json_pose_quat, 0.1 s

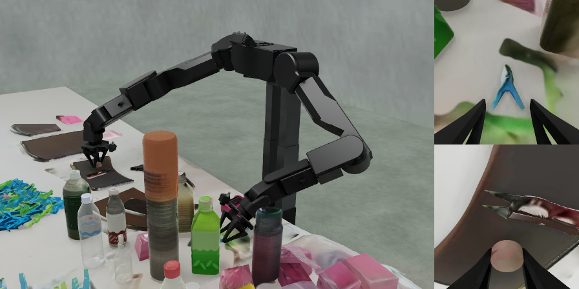R 652 -407 38, 1 1 -100, 87 50 1, 34. L 492 324 15, 73 -15 -67, -21 -98 0, 53. Base. Camera 1200 1431 800, -50 -80 -34, -85 53 0
{"right": {"position": [0.652, -0.407, 0.038], "rotation": [0.003, 0.502, 0.865, 0.005], "gripper": 0.034}, "left": {"position": [0.492, 0.324, 0.015], "rotation": [0.042, 0.908, -0.096, 0.404], "gripper": 0.053}, "base": [0.000, 0.000, 0.000]}

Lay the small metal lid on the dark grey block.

{"right": {"position": [0.652, -0.407, 0.035], "gripper": 0.024}, "left": {"position": [0.494, 0.324, 0.013], "rotation": [0.042, 0.909, -0.097, 0.404], "gripper": 0.054}}
